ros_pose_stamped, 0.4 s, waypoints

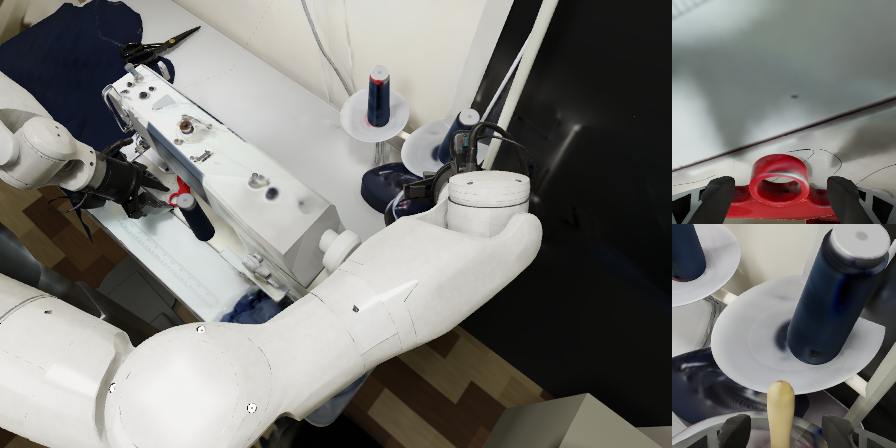R 545 -465 220, 59 38 -71, 63 -77 11, 36. L 275 -15 28, 45 -21 -87, 42 91 0, 45. Camera 153 -562 789, 35 28 -89, 64 -77 1
right_pose: {position: {x: 0.5447, y: -0.4651, z: 0.2201}, orientation: {x: -0.863, y: -0.331, z: -0.373, w: 0.080}}
right_gripper: {position: 0.0356}
left_pose: {position: {x: 0.2748, y: -0.0150, z: 0.0276}, orientation: {x: 0.210, y: 0.944, z: -0.054, w: 0.250}}
left_gripper: {position: 0.0455}

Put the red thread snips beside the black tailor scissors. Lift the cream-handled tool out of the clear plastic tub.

right_pose: {position: {x: 0.5668, y: -0.4514, z: 0.1914}, orientation: {x: -0.865, y: -0.328, z: -0.371, w: 0.081}}
right_gripper: {position: 0.0320}
left_pose: {position: {x: 0.2836, y: -0.0192, z: 0.0155}, orientation: {x: 0.204, y: 0.944, z: -0.056, w: 0.252}}
left_gripper: {position: 0.0195}
